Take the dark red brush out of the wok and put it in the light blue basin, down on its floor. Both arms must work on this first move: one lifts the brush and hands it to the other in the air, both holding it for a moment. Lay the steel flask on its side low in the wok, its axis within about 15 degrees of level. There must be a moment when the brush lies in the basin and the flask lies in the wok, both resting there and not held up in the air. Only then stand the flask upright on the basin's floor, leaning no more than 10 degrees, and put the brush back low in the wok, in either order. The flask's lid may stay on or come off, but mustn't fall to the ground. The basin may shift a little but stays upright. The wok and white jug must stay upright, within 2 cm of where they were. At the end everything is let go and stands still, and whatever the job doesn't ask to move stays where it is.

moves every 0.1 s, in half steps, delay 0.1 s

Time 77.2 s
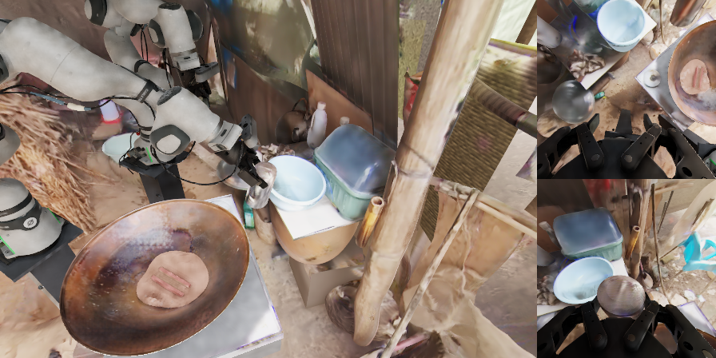C538 R496632422565575506506503400082e349541414 L435620501514599494460500408089e341549590

R578500580495492482490 L482494519500508502500
R577500582497492482490 L483498510500508502500
R577502582497492482490 L483500509501508504500
R574500578497492482490 L483500509501508504500
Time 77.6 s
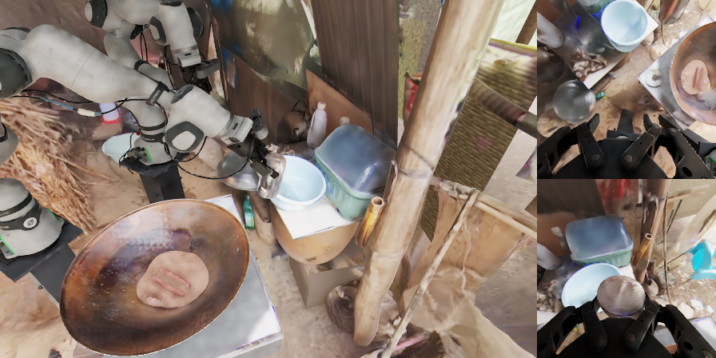C538 R504632433569572510511503401082e354546417 L435618504514599494460500409089e339552592

R577502582497492482490 L485500506500506502500
R577500586497492482490 L488498502
R575500584497492482490 L490500499
R575500588497492482490 L493502497
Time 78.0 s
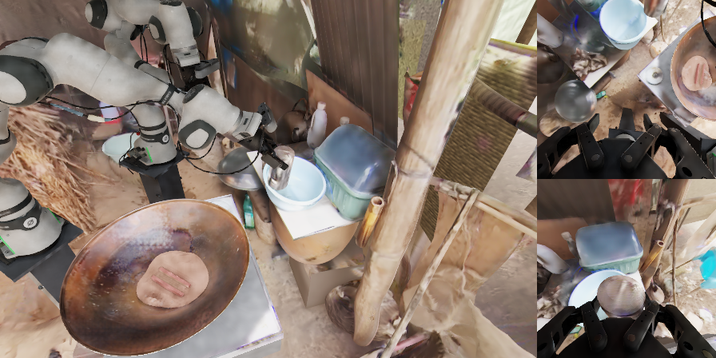C538 R511632444571569513515503401082e360552421 L434618506513599495457501410089e338553592

R576502590497492482490 L493504497
R575502588497492482490 L495504497e509504509
R573518586497492482490 L497504496e511502508
R571534585497492482490
